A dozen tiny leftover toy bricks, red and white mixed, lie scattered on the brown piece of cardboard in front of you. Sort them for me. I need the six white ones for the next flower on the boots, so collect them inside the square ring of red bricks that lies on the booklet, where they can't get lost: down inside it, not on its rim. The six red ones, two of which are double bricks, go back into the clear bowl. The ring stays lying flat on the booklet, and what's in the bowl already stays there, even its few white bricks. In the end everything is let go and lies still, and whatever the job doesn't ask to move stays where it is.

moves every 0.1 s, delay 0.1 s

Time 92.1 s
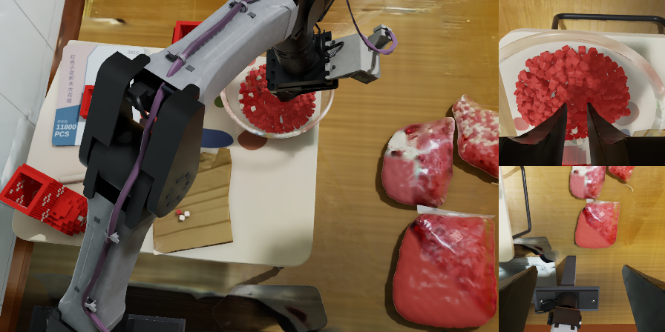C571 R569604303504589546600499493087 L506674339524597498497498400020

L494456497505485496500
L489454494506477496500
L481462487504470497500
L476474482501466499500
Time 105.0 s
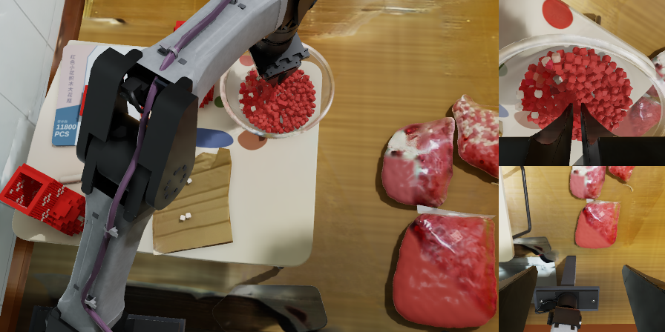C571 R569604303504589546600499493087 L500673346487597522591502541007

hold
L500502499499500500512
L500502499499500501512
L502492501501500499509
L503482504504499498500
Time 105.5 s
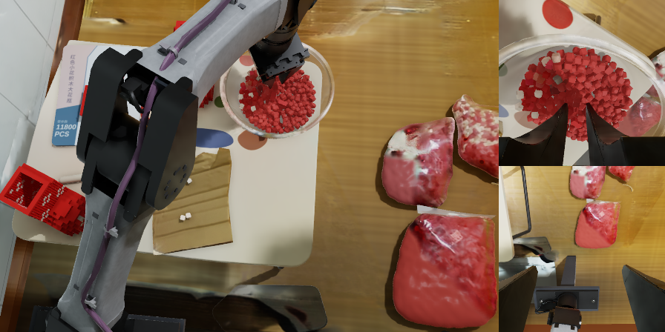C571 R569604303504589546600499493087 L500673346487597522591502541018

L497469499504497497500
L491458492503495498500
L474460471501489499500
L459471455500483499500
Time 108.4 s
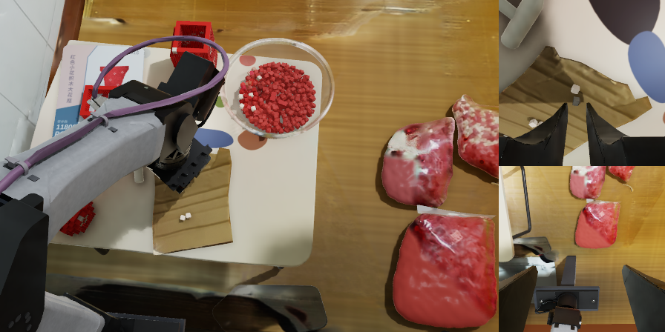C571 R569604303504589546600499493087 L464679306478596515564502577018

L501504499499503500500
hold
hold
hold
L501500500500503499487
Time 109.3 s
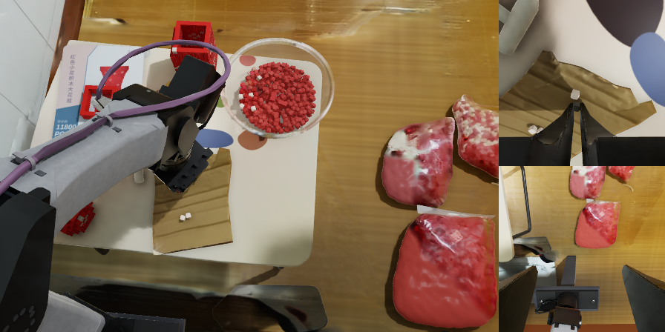C571 R569604303504589546600499493087 L464681306478596515566503575006

L505479507508500496500
L498468514507504496505
L490462519505508497500
L478463533503517498500
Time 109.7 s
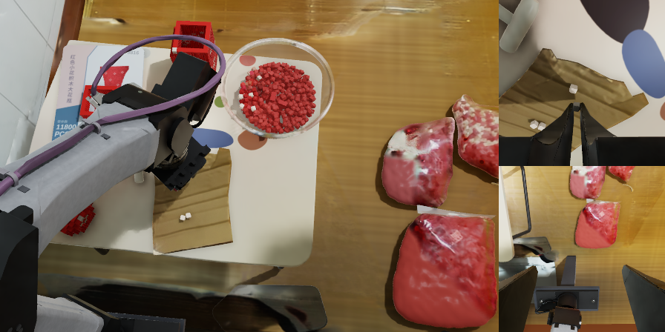C571 R569604303504589546600499493087 L463677306480596518567500574006

L473464546504524498500
L467470549503531499500
L464480546500535501500
L463489544498537501500
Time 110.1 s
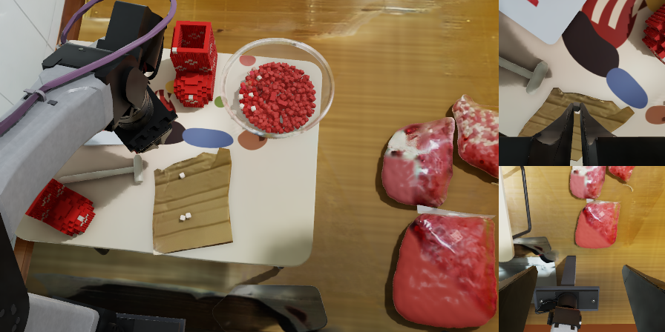C571 R569604303504589546600499493087 L452669319484596523579498561006

L463491545498538501500
L464494546499538500500
L464496547500538500500
L467503543500535499500
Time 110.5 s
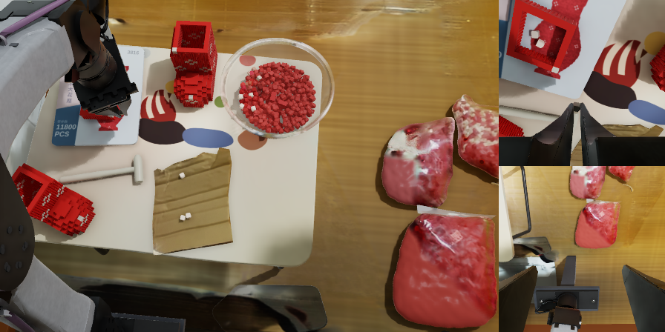C571 R569604303504589546600499493087 L437669333489597523594503533006

L470508540500533499500
L482510528501525498500
L493510519502517498500
L501502514504510498500
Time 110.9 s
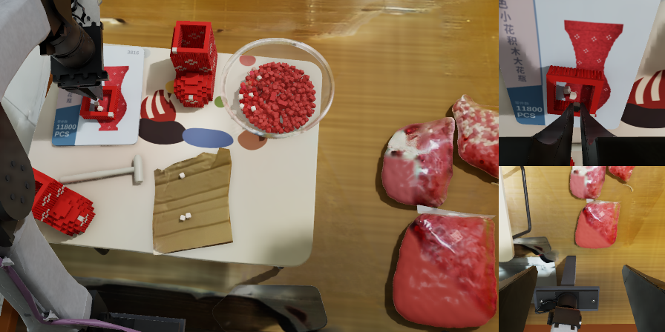C571 R569604303504589546600499493087 L427675341495598520600503506006

L503496513504505497500
L503495510503503497500
L503495510503501497500
L503495510503501497500
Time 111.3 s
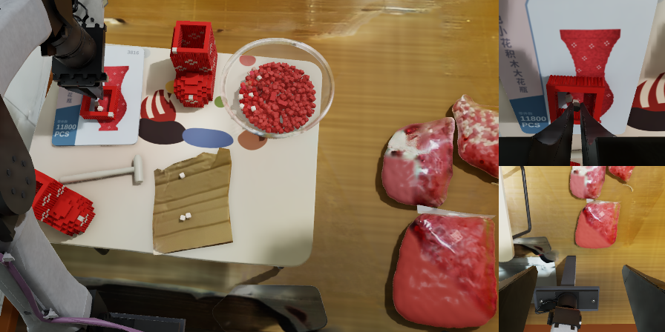C571 R569604303504589546600499493087 L427676342497598521600503500006

L503494510503500497500
L502494509503500498500
L501495506
L500498503
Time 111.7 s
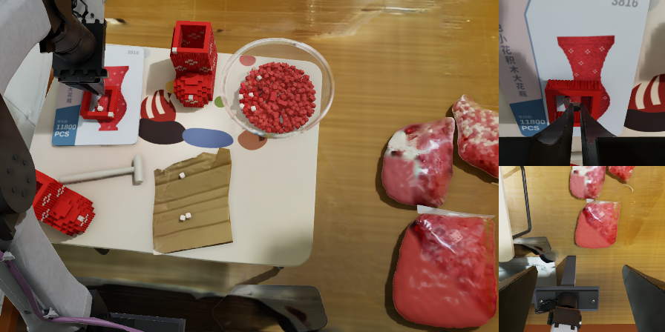C571 R569604303504589546600499493087 L428675344499597523600501499006

L500498502
L499499502
hold
hold
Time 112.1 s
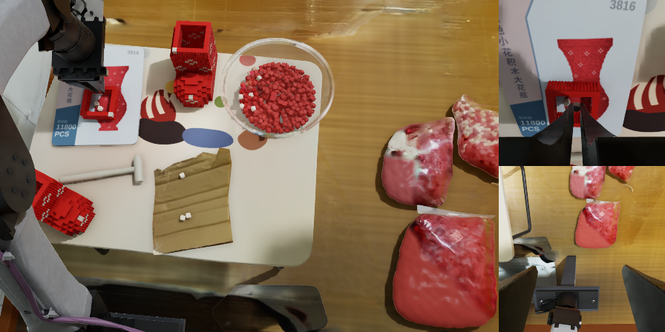C571 R569604303504589546600499493087 L428674345499597524600501499006

hold
L501505498499500500500
L502510495497500500500
L502513494496500500500
L503514493495500500500
L502510494496500500514
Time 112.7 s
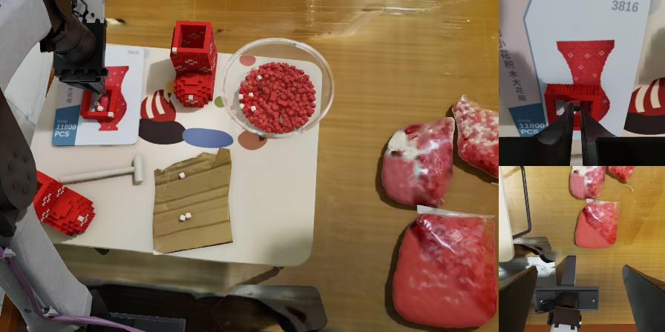C571 R569604303504589546600499493087 L428676345499597522600501499006

L502507495498500500505
L502490499502500501500
L501476502506500501500
L508465495506499501500
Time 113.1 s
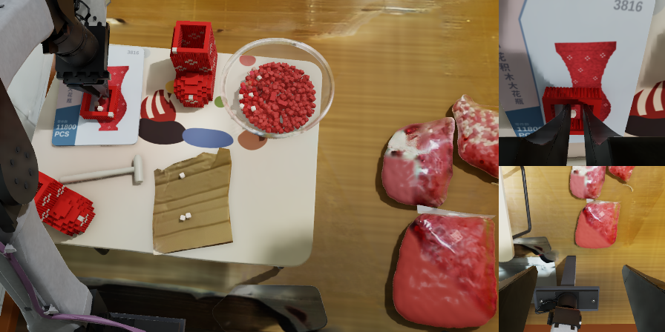C571 R569604303504589546600499493087 L428678344500598521600501499012

L514455488505498501500
L530459469504494501516
L547471453503492501516
L557489439500490501510
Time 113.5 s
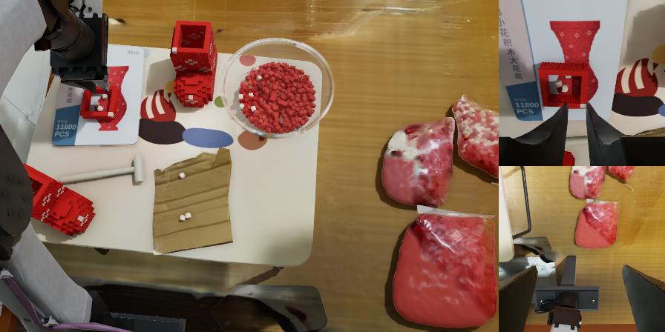C571 R569604303504589546600499493087 L433667340500597525600500502022

L556501436499488501500
L548512433499486501500
L542518429499484502500
L532521441499485502500
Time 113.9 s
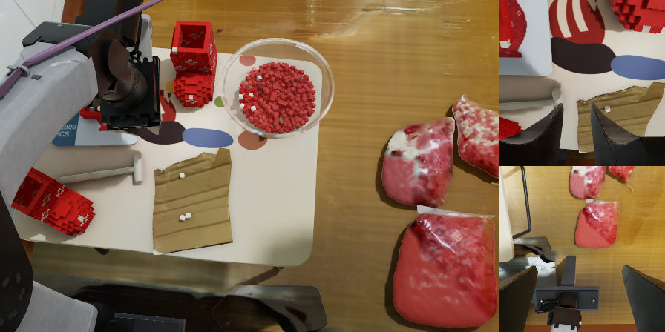C571 R569604303504589546600499493087 L453668320499597524600500507027

L524523457500486502500
L511524476501489503500
L503523484501492503500
L499519493500494503500
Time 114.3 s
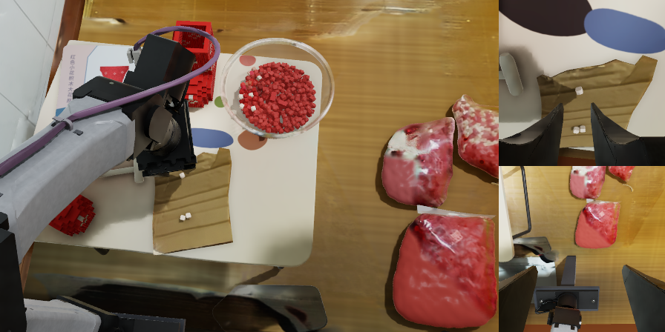C571 R569604303504589546600499493087 L462675309497597524599499516027

L498518494499496504500
L497517494498498504500
L497514493498499504500
L496511491498499504500
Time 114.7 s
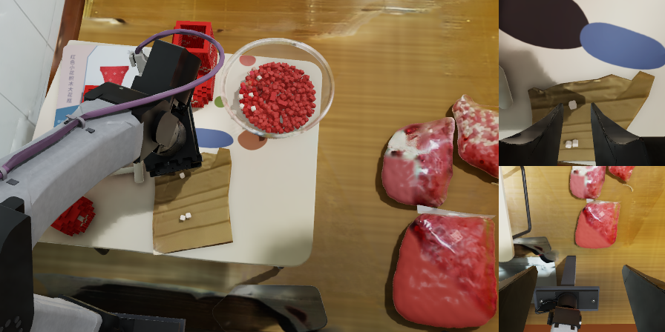C571 R569604303504589546600499493087 L463679311497597526598498519027

L495509490498499504500
L495507490498500504500
L495507489498500504500
L495507489498500504500
L495507490498500504500
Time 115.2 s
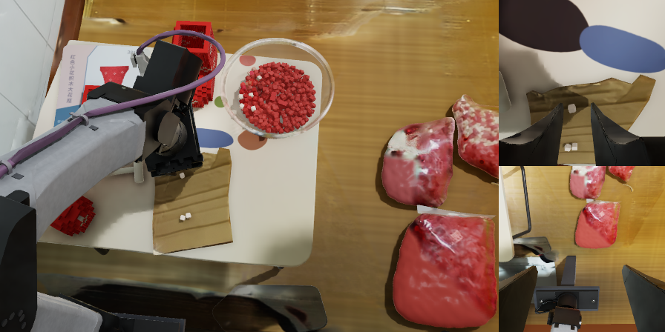C571 R569604303504589546600499493087 L463680311496597525598499520027

L496505491498500503500
L497503494
L498502496
L499501498
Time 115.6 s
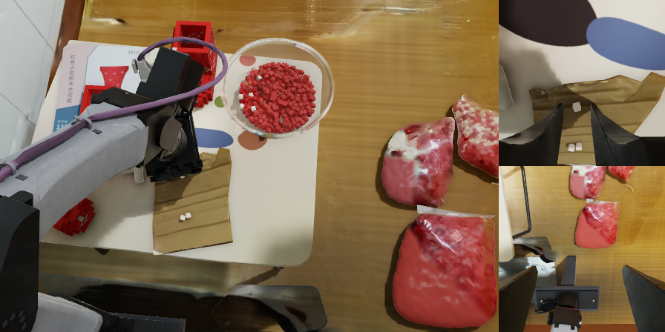C571 R569604303504589546600499493087 L462681309494597524598501520027

hold
hold
L500500499500500501478
L500500499500500500478
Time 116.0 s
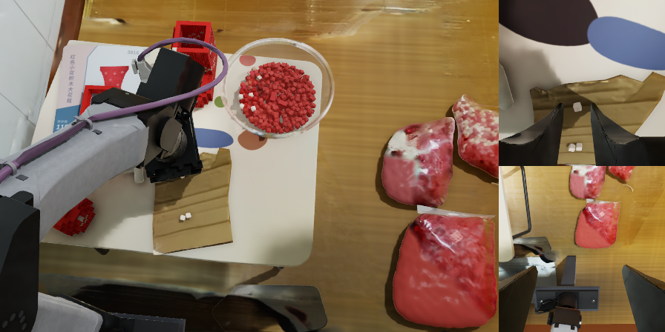C571 R569604303504589546600499493087 L462681309494597524598502520022

L500497500501500500490
L499494502502500500500
L500486505505500498500
L502478508509500497500
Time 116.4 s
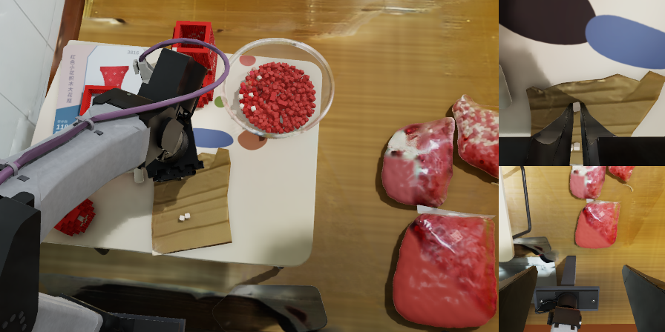C571 R569604303504589546600499493087 L462681308494597524598502520007

L494467515508501497500
L487460521505502498500
L472461538504505499500
L463462556506509498500
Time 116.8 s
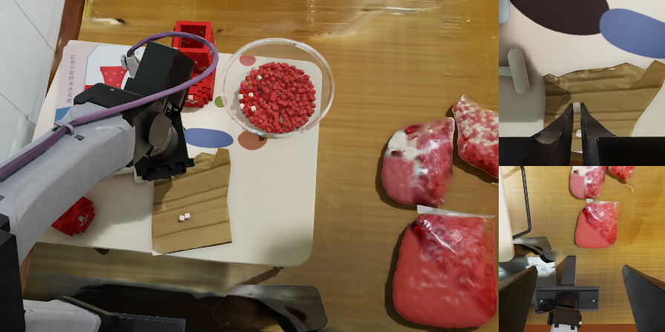C571 R569604303504589546600499493087 L458675309493597524598502521007

L454472561504513498500
L451484557500516499500
L451493556499518498500
L452496558500519498500
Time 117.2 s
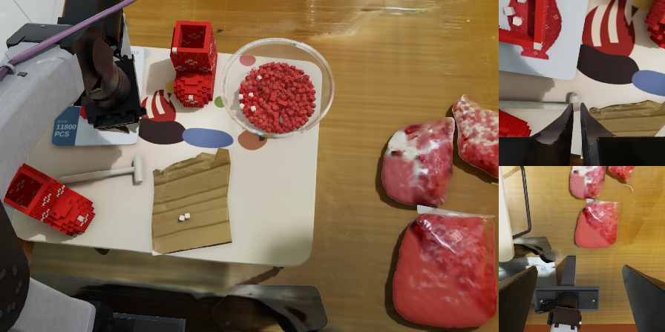C571 R569604303504589546600499493087 L442668326493597524599503517007

L457502554501518498500
L462508548502516498500
L477510533503513498500
L488511522503510498500
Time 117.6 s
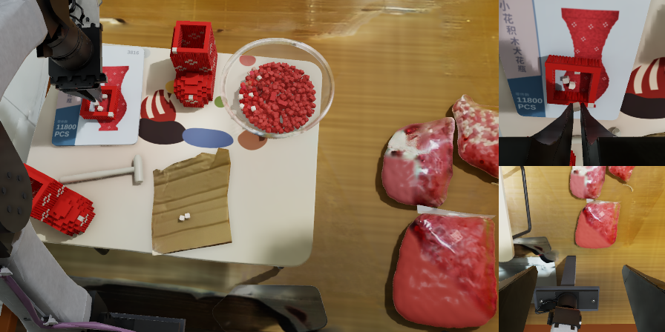C571 R569604303504589546600499493087 L427672340496598520600503505007

L496503516505507497500
L499497515505505497500
L499494513505503497500
L499494512504502497500
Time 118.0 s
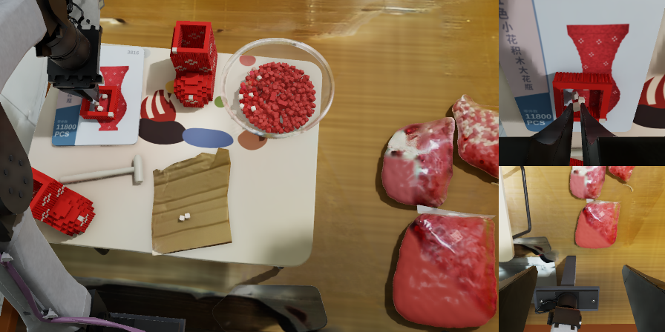C571 R569604303504589546600499493087 L425676341497598520600503499007

L499494512504502497500
L499494512504501497500
L499495511504501498500
L500497508503501499500
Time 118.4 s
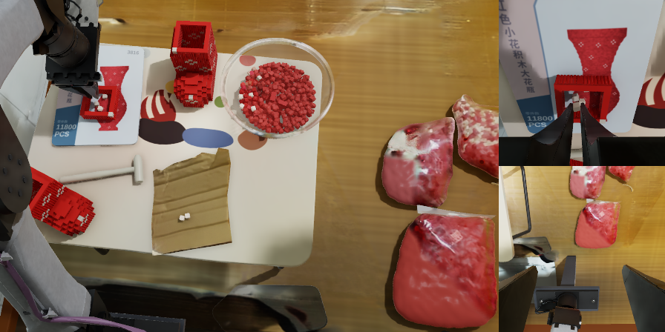C571 R569604303504589546600499493087 L425675343499598522600502498007

L500498504
L500499502
hold
hold
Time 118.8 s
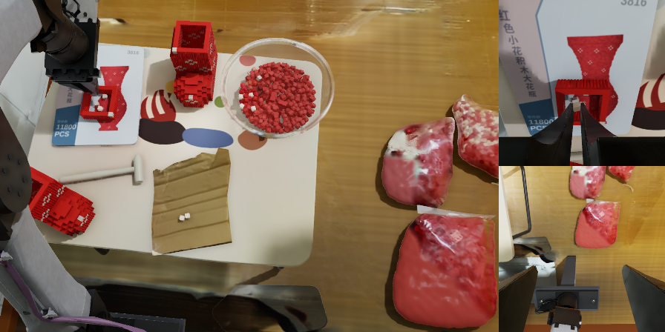C571 R569604303504589546600499493087 L425674344500597524600501497007

hold
L499505499499500500500
L499510498497500500500
L500512497496500499500
L500511496496500499500
L500506497498500500505
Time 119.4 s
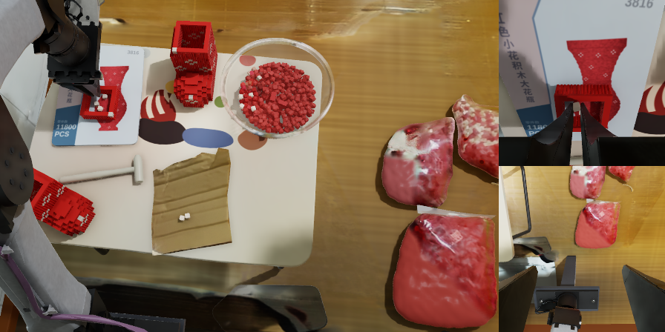C571 R569604303504589546600499493087 L425677344500598521600500497007

L500502498499500500505
L500487501503500501500
L500474504507500501500
L505465498507505501500
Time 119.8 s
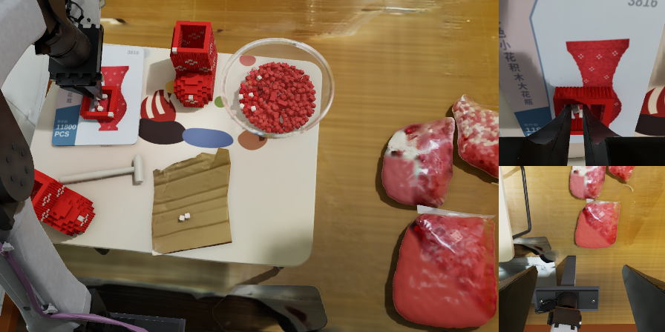C571 R569604303504589546600499493087 L425678344500598521600500497011

L509456492506509501500
L519459479505518501509
L526469470504525501509
L535482459501532500506
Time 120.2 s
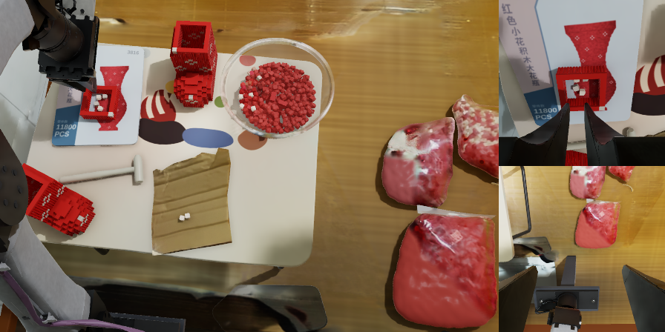C571 R569604303504589546600499493087 L426668342501597525599502489017

L537490454499534500500
L536495452498535500500
L535496452499535500500
L534498452500536500500
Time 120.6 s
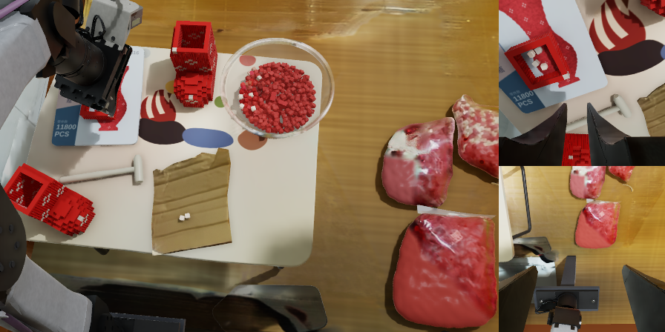C571 R569604303504589546600499493087 L437665330510597523590501457020

L533499452500535500500
L533501451499535500500
L532503451499535500500
L531506451499535500500
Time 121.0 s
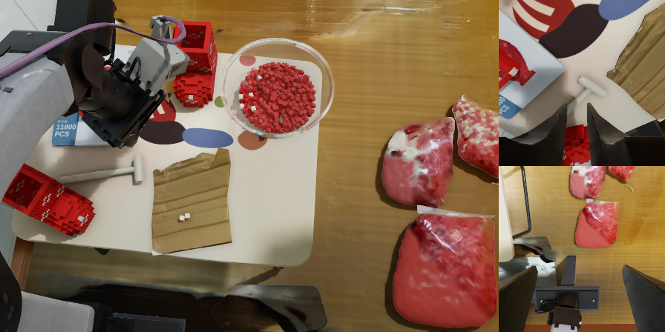C571 R569604303504589546600499493087 L447665317517597518570501428020

L530507450499534499500
L529509450499533499500
L528511450499533499500
L526516451498532500500
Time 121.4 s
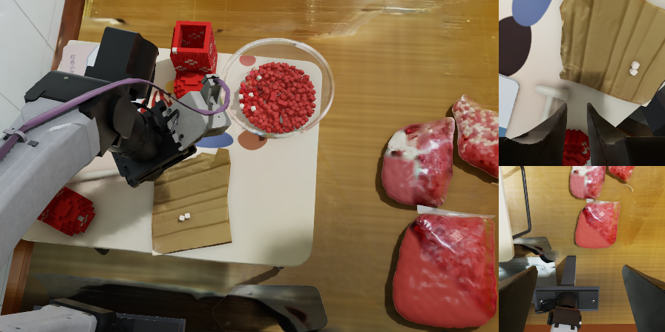C571 R569604303504589546600499493087 L457667304522597511541501409020

L524520453498531500500
L516522465499522499500
L509522475499514499500
L502514484499507499500
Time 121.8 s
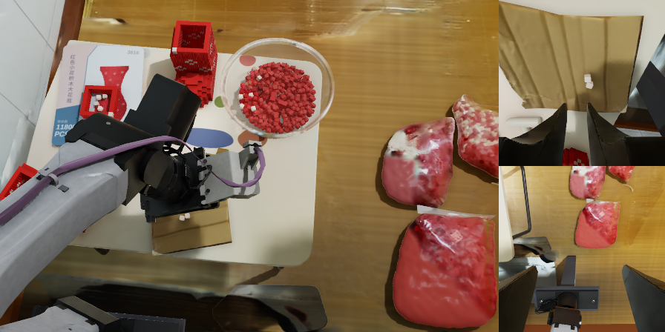C571 R569604303504589546600499493087 L464673293524597504513500401020

L500508485498504500500
L500505487498503500500
L500505488
L499505488
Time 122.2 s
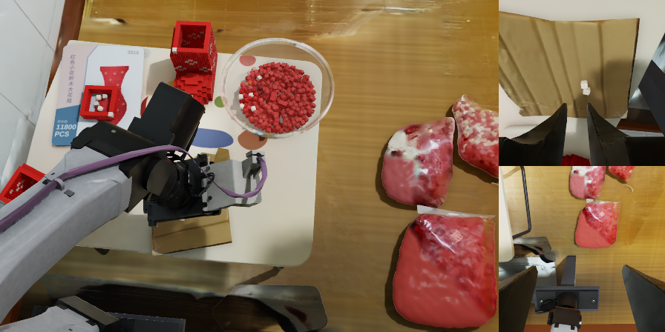C571 R569604303504589546600499493087 L465675293525597503510501401020

L499505487
L500503490
L501500495
L500499498
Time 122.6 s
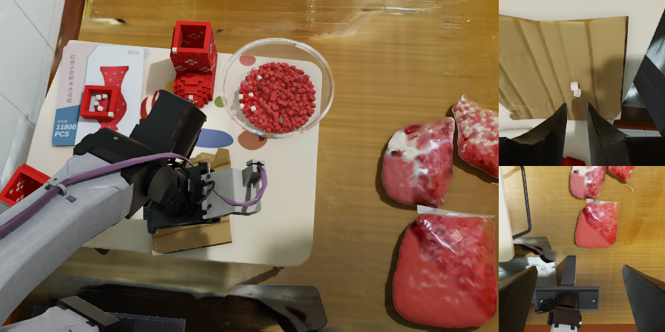C571 R569604303504589546600499493087 L465676290525597501508499400020

hold
hold
hold
hold
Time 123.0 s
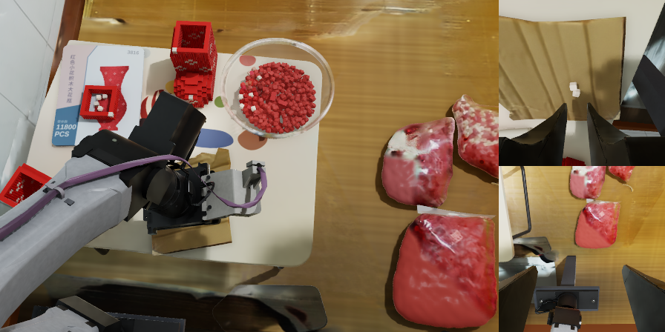C571 R569604303504589546600499493087 L465676290525597501508499400020

L498506501500495500500
L497512503500491500500
L497511502500492500500
L497508500498494501500
L497507500498495502500
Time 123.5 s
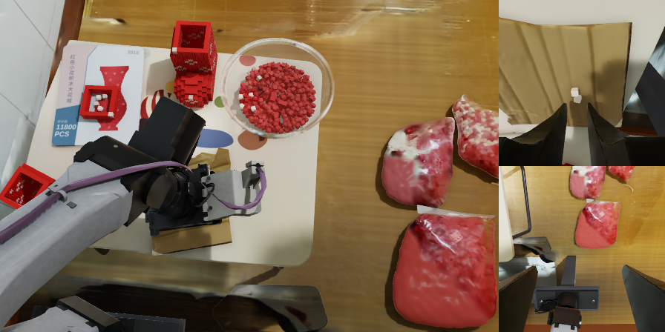C571 R569604303504589546600499493087 L465678290526596504511501401020

L497508501498496502500
L497509501498496502500
L497510500498496502500
L497508500499496502500
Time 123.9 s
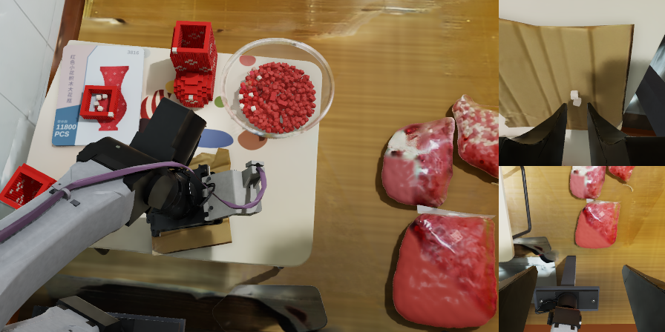C571 R569604303504589546600499493087 L465679290526596504512501401020

L496506500498496502500
L496505500498497502500
L496505501499497502500
L497504501499497502500
L497504501499497502500
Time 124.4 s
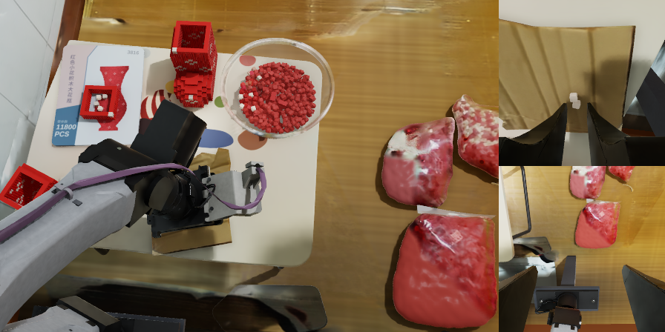C571 R569604303504589546600499493087 L465680290526596504512500401020

L497503501499497502500
L497502502
L498501501
L498501501
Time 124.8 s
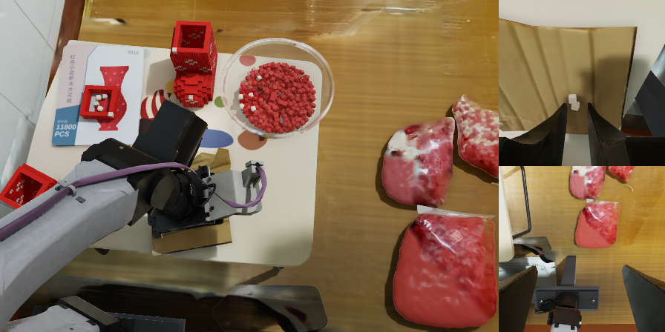C571 R569604303504589546600499493087 L465681290525597503514499401020

L498501501
L498501501
hold
L499500501500500500486
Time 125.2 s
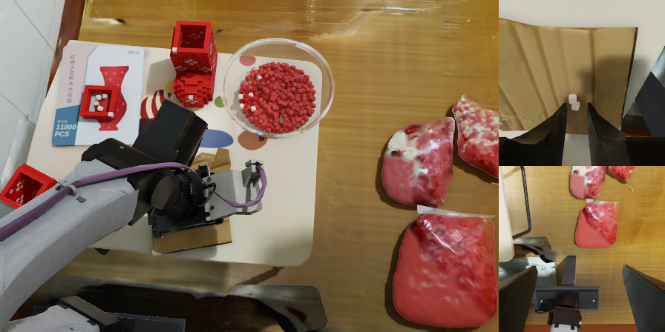C571 R569604303504589546600499493087 L465681290525597503515499401020

L499500500500500500486
L499498501501500500492
L500495503503501499500
L502490506506501497500
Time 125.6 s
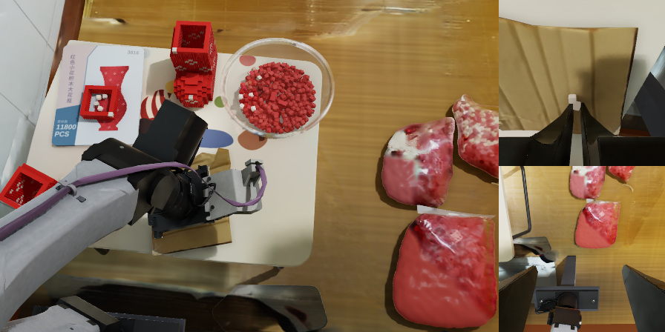C571 R569604303504589546600499493087 L465681290525597503515499401007

L503484509508501496500
L496472518507498496500
L488463526504496497500
L477460548503492497500
